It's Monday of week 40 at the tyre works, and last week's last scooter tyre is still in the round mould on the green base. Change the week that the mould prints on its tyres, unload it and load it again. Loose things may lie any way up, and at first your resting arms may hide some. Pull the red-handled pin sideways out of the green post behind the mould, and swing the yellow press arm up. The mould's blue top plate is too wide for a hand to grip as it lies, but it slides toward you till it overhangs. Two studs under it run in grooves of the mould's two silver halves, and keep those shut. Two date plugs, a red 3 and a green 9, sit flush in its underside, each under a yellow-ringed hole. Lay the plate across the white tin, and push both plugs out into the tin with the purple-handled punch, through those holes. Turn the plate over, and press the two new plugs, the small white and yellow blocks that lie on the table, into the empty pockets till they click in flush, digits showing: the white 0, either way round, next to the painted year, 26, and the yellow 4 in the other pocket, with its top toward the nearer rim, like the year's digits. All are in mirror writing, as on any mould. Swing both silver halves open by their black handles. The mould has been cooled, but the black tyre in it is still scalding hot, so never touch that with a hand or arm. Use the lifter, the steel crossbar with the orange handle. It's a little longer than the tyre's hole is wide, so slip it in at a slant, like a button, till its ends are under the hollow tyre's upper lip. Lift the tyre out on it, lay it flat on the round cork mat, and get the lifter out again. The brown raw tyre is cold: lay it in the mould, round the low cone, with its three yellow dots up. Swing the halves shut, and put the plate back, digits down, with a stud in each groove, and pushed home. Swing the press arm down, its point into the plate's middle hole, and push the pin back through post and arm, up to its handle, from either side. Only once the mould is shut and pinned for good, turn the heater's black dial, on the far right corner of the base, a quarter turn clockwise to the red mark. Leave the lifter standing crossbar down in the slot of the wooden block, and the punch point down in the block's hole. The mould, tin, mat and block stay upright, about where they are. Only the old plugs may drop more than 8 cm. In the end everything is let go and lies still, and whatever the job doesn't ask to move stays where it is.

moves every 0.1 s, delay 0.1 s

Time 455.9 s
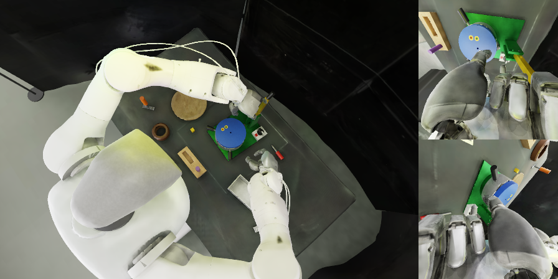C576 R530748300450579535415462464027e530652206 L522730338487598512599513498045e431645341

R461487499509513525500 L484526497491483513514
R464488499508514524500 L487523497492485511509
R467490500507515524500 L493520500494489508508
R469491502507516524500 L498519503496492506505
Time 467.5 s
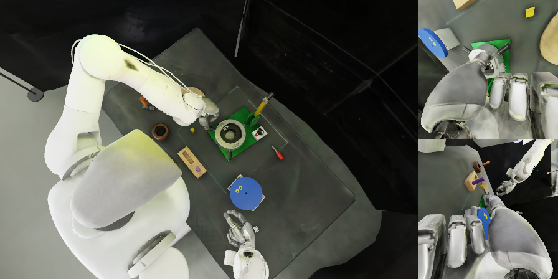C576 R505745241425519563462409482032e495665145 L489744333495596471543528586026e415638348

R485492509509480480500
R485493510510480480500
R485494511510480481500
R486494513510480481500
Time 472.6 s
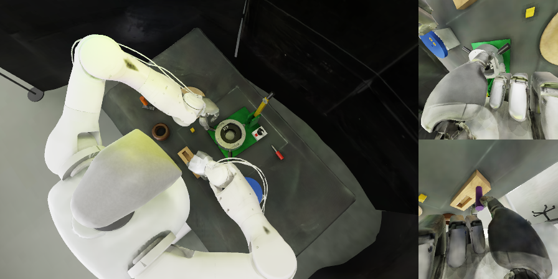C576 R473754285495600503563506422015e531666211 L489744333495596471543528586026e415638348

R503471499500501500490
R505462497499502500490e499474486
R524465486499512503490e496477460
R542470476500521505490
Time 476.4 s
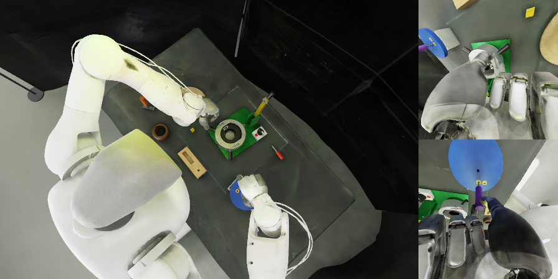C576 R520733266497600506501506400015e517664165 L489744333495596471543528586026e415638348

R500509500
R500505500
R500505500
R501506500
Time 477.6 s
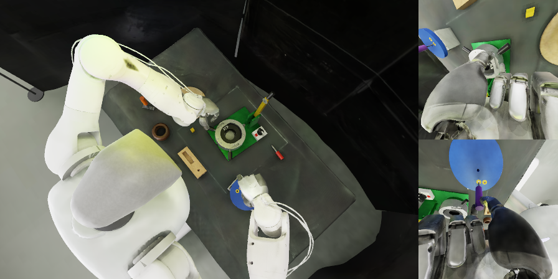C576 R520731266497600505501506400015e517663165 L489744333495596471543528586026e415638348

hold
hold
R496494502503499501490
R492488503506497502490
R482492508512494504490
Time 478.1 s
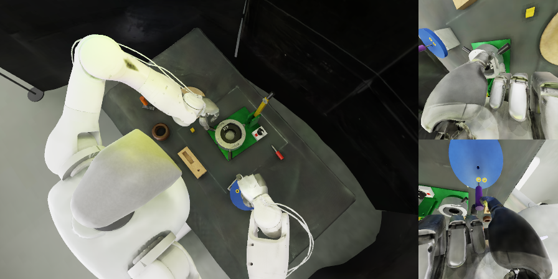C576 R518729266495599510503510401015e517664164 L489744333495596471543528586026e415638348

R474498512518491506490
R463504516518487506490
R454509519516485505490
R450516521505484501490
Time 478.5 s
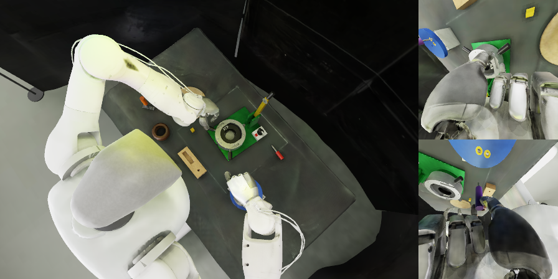C576 R503729273483593533519536409015e519663168 L489744333495596471543528586026e415638348

R450521521495484496490
R453523520489485493490
R456524518486487491490
R463520515487489492490
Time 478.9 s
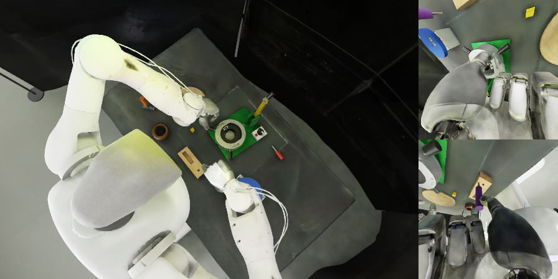C576 R483739281487598516540520411015e528658189 L489744333495596471543528586026e415638348

R470516512490491494490
R479511509493494496490
R485508506495495497490
R493504504498498498490
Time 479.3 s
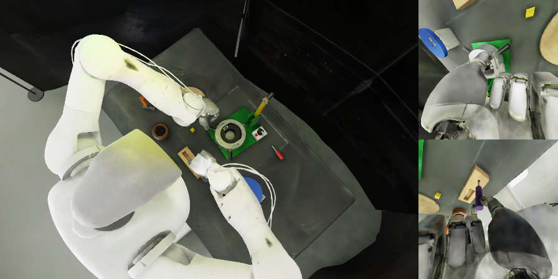C576 R473744285493600504550507414015e530656207 L489744333495596471543528586026e415638348

R498501501
hold
hold
hold
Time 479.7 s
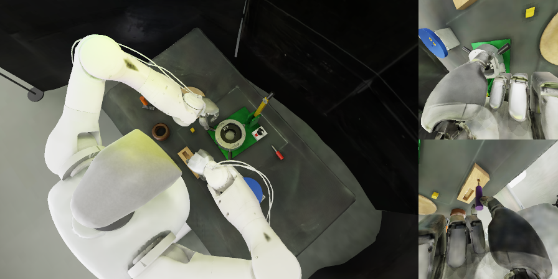C576 R473744285493600503550506414015e530656210 L489744333495596471543528586026e415638348

R501504500
R501508500
R500506500
R499506500
R500507500
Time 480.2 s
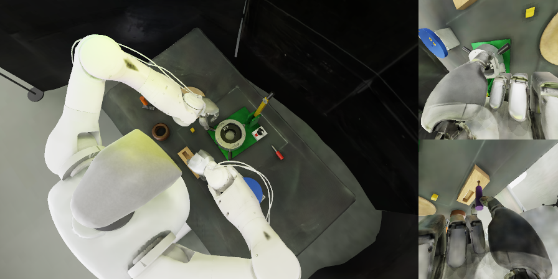C576 R473747285493600503550506414015e531657211 L489744333495596471543528586026e415638348

R500507500
R500505500
R500504500
R500504500
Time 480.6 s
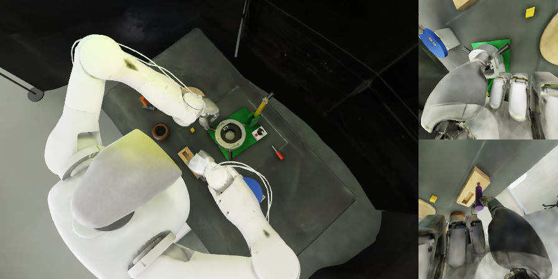C576 R473749285493600503550506414015e531658212 L489744333495596471543528586026e415638348

R499505500
R499505501
R500504501
R500502500
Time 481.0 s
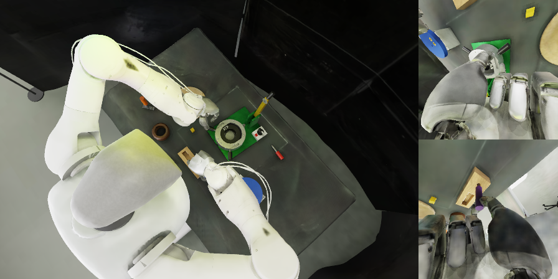C576 R473751285493600503550506414015e531659212 L489744333495596471543528586026e415638348

R500503500
R500503500
R500503500
R500504500
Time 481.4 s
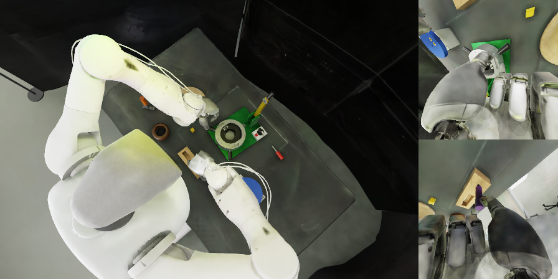C576 R473752285493600503550506414015e531660213 L489744333495596471543528586026e415638348

R500504500
R500503500
hold
hold
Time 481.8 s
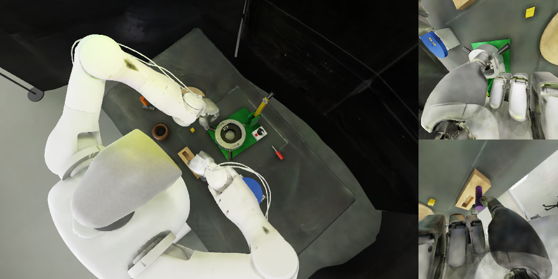C576 R473754285493600503550506414015e531660213 L489744333495596471543528586026e415638348

R500500501500500500514
R501500501500500500507
R502499501500500500513
R502499500500500500508
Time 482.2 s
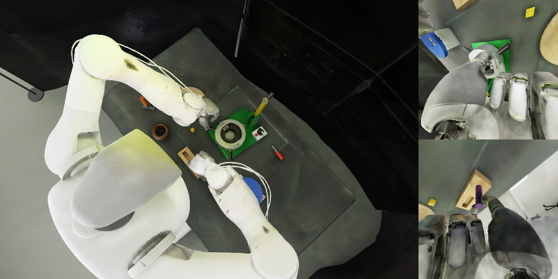C576 R474754285493600503550506414022e531660213 L489744333495596471543528586026e415638348

R501499500500500500509
R501499500500500500505
hold
hold
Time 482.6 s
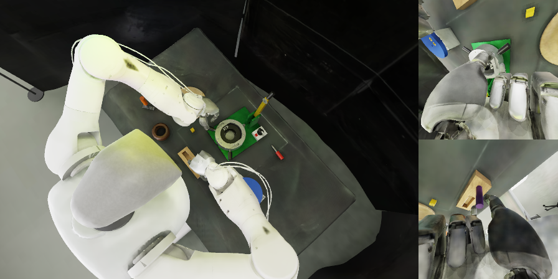C576 R474753285494600503550506414029e531659213 L489744333495596471543528586026e416638348

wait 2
R500489500 L500512500
R500478500 L500524499
R504478497497507504500 L500525499e521504492
R508481493494515509500 L500520499e522499488
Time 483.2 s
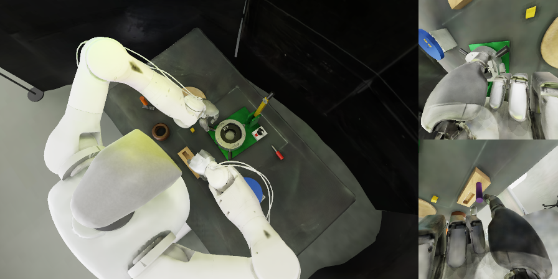C576 R475746285491600502546506412029e531658208 L489752333495595471543529586026e419641347

R511489493493521511500 L500510500
R513496494492524512500 L500503500
R514501497491526511500 Le510491489
R516502500491527510500 Le513488486
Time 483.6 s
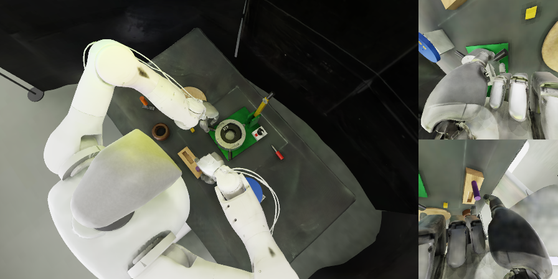C576 R480743283473596496513500401029e530659199 L489755333495595471543529586026e424640344

R517503503491527508500
R517504504491528506500
R517505506491528504500 Le509492489
R518506507491528503500 Le512491486
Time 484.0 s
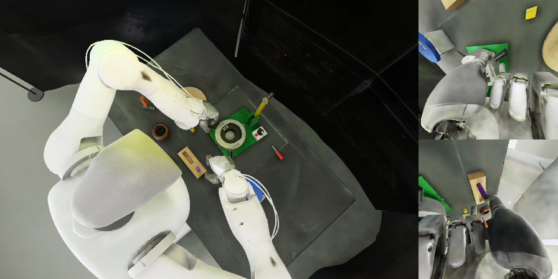C576 R487745286462593497472486405029e530662194 L489755333495595471543529586026e427637341

R519507508491528502496
R519508509491528500500
R519508511491528499500
R518509512491527499500 Le506496492
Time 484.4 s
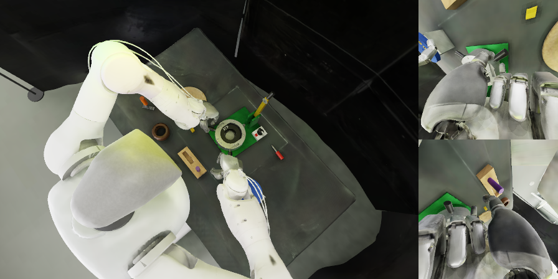C576 R496748290461592502435474428028e530660199 L489754333495596471543528586026e429635338

R519509513492527497500 Le507495491
R519509514492528496500
R519508516492526495500e480434581
R521507517492523493500
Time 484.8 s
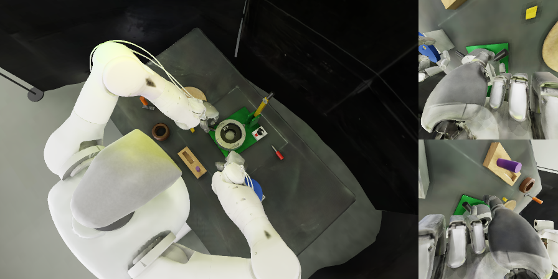C576 R505752296466594505411470465028e527650217 L489754333495596471543528586026e431634336

R515507515494519495500
R511506513495516496500
R508505509497511497500e480489532
R505503506498507497500
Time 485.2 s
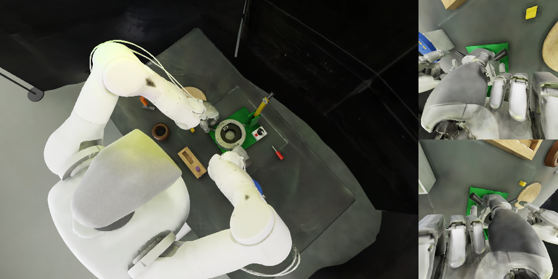C576 R511755302473596506404474490028e519640237 L489754333495596471543528586026e431634336

R503501503499503498500
hold
hold
hold
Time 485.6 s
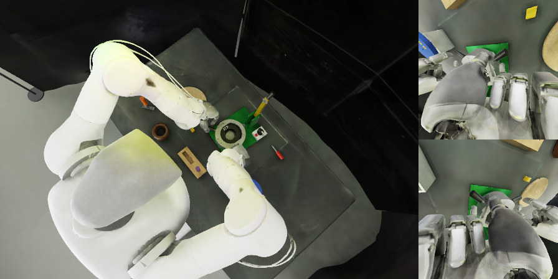C576 R512755302475597506403475493028e517640241 L489754333495596471543528586026e431635336

R500511500 L500510500
R500521500 L500520500
R499522499 L499522499
R499519499e489505519 L500519500
R499510499500500501491e489498516 L500511500500501500491
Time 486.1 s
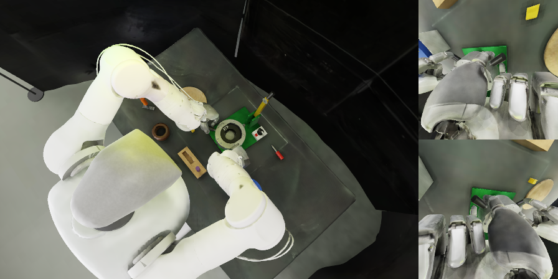C576 R512764302474596506403475493028e516643244 L489762334495596471543528586026e434639337

R500502501500499500491 L500503499500501500491
hold
hold
hold
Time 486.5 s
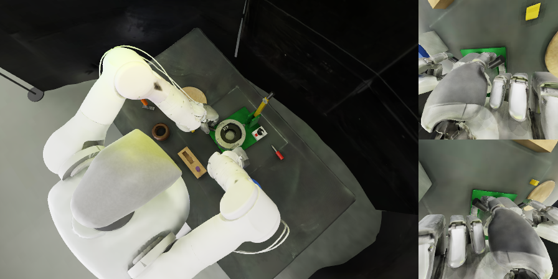C576 R512764302474596506404475493018e514643247 L489763333495596471543528586018e434641337

hold
R507500498500495500500 L500500507500505500500
R513500495500491500500 L500500514500510500500
R517500495500489500500 L501500518501512500500
R518500495500487500500e498494498 L502500518501512500500
R519500496500487500500e499495499 L503500518500512500500
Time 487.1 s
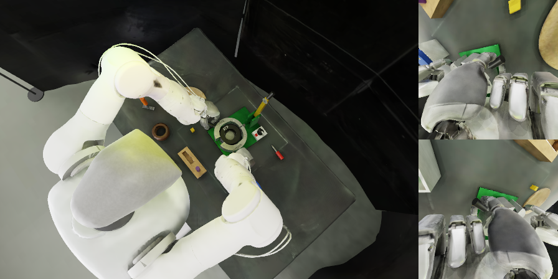C576 R518764300473596501406474477018e515642245 L490763340489596473557528577018e433642338

R518500497500487499500 L503500519500513500500e494507508
R518500498501487499500 L505500518500513499500e494508509
R518499499500487500500 L506500518499513499500
R519499500500487500500 L506500517500513500500
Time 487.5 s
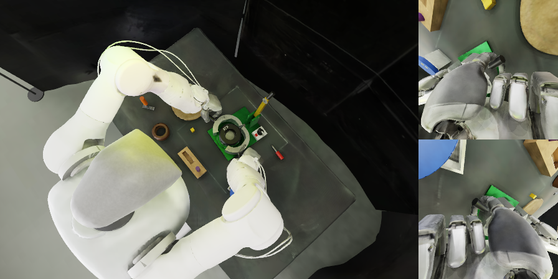C576 R525765299474596496413475459018e516642244 L491763348484596476571528564018e432644340

R519500500501487500500e508506492 L507500517500513500500
R519500501501487500500e508507492 L508500517500513500500
R519500502500488500500 L509500516500513499500
R518500503500488500500 L510500515500513499500
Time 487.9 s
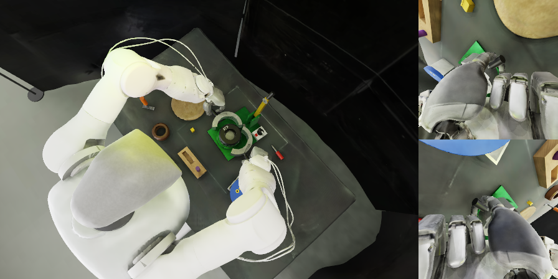C576 R533765299475596491423475442018e518644242 L494763355480596479583528549018e434649341

R518500504500487500500 L510500515500512500500
R514500504500490500500 L508500512500510500500
R510500503500493500500 L507500508500508500500
R505500502500496500507 L504500504500504500507e497507504
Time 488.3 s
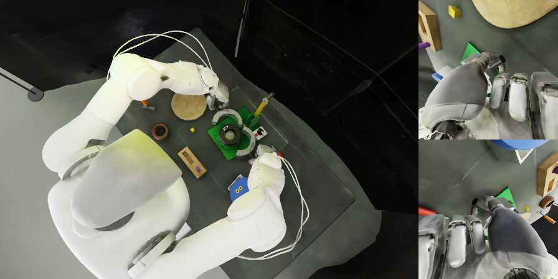C576 R539765300477596487432475431018e519646242 L498763360477596483589528535018e435653341

R502500501500499500507 L501500501500501500507e495503505
hold
hold
hold
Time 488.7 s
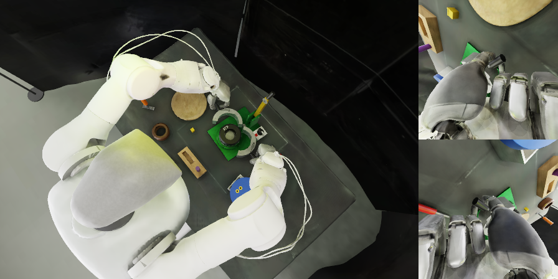C576 R539765300477596487433475430022e519647243 L498763360477596483590528535021e434653342

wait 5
L500489500
L500479500
L491468501501502502500
L481463501502504504500
L464470503505509508500
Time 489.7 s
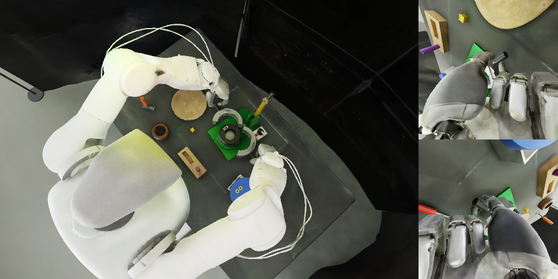C576 R539765300477596487433475430022e519647243 L494751360473595485590530532021e431644341

L449480504507514511500e482467497
L444484504507515512505e480469496
L444485503507514512505
L444486503507513508500
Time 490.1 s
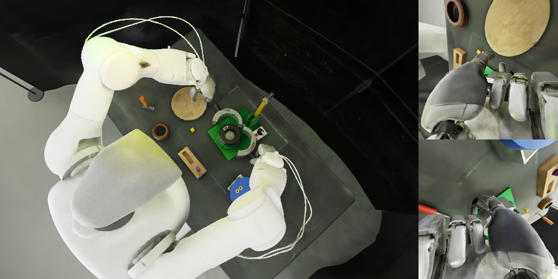C576 R539765300477596487433475430022e519647243 L470745362455589503588544517025e423630339

L444487503506513504500
L444490504504512499500
L443493504503512495500
L442496503502511489506
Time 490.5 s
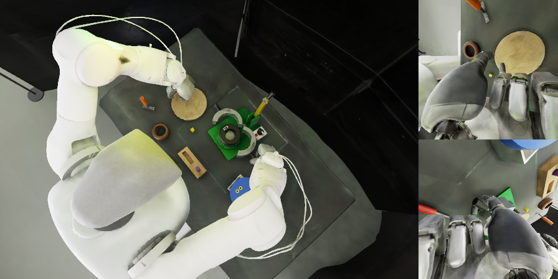C576 R539765300477596487433475430022e519647243 L445741364457588519590544503025e411620336

L443498502500509485506
L447500502498508482505
L450501502497507480500
L459501501497506483500
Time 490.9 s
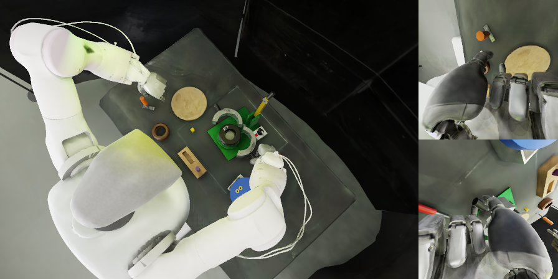C576 R539765300477596487433475430022e519647243 L421741365483596522598519490032e394617338

L467501500497505486500e473507506
L477501501498503490500e483506504
L484501500499502494500
L493500500500501497500
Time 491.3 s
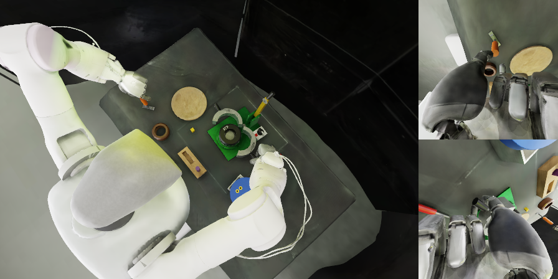C576 R539765300477596487433475430022e519647243 L410741365499598519599504484032e383619340

hold
hold
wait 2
L500507500
L500515500
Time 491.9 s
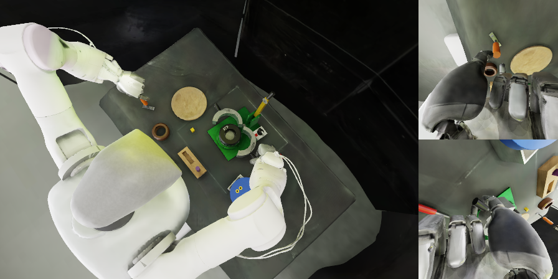C576 R539765300477596487433475430022e519647243 L410742366500598520599503484032e381620341

L499519499
L499519499
L500516500
L500513500
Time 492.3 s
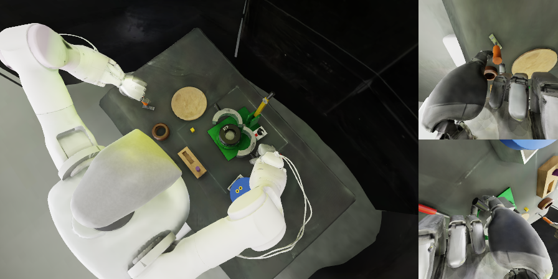C576 R539765300477596487433475430022e519647243 L410749365500598520599503484032e379625345

L500508498500500500486
L500505497500500500486
L500503498500500500494
hold
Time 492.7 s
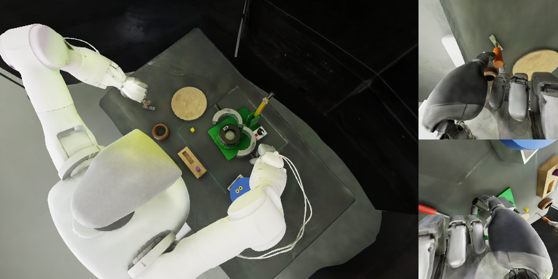C576 R539765300477596487433475430022e519647243 L410752365501598520599503484019e378627346

L499501499500500501481
L499501499500500501481
L499501500499500500484
L499501500499500500484
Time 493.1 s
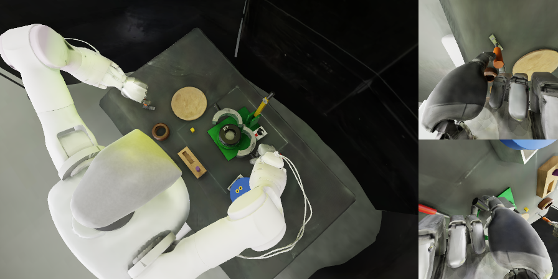C576 R539765300477596487433475430022e519647243 L410752365501598519599503484019e378628346

L499501499500500501484
hold
hold
hold
